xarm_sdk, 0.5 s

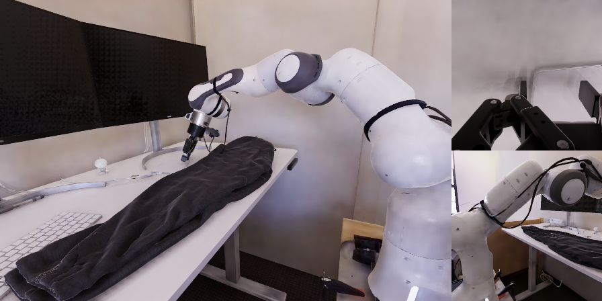R 772 -215 17, 27 35 -90, -43 88 21, 60. Camera 148 534 297, 47 -85 -25, -88 -47 -4
arm.set_servo_cartesian([772.2, -214.9, 17.4, 166.8, 22.9, -159.2])
arm.set_gripper_position(576)

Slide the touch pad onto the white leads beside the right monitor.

arm.set_servo_cartesian([765.5, -195.8, 17.9, 166.7, 22.2, -170.1])
arm.set_gripper_position(580)
